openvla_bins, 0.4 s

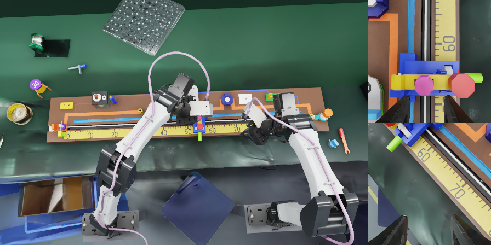R 225 29 951, -51 10 85, 61 -66 44, 38. L 42 -23 996, 48 23 85, 4 96 -28, 28. Camera 1084, 0 -27 -96

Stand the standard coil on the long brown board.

128 128 128 128 128 128 109 129 127 127 127 127 128 80
